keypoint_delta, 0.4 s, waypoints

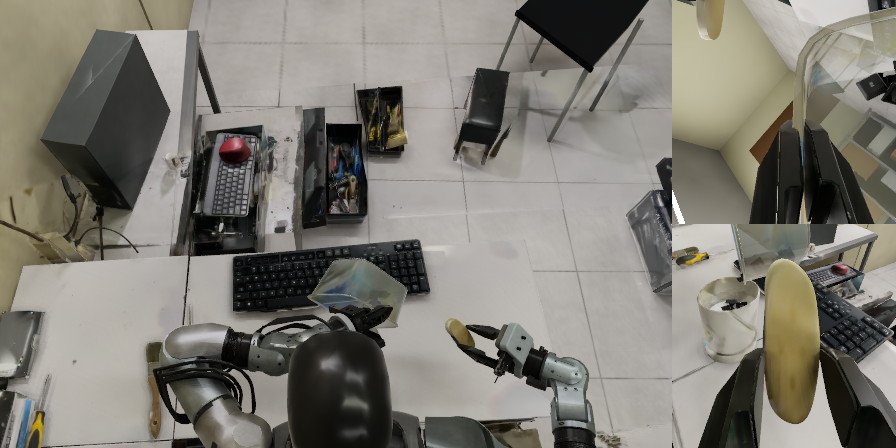R 233 900 230, -81 34 47, 50 1 86, 31. L 85 854 268, 75 41 51, -64 63 43, 2. Camera 1085, 0 89 45, 100 0 0

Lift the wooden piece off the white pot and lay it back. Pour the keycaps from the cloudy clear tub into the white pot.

R500500500516501527484500472 L494506489515480493507487494
